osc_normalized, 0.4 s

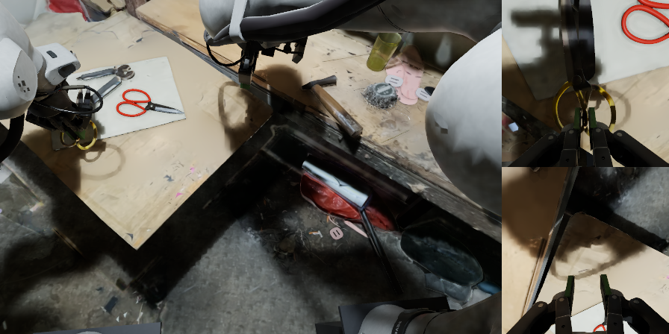R 591 -41 129, 1 3 -100, -96 28 0, 33. L 487 361 70, 1 -1 -100, 1 -100 2, 8. Camera 82 28 695, 43 -9 -90, -8 -99 6

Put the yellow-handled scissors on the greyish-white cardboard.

[0.000, 0.000, 0.000, 0.000, 0.000, 0.000, 0.24, 0.181, 0.143, -0.156, 0.002, -0.005, 0.160, 1.00]
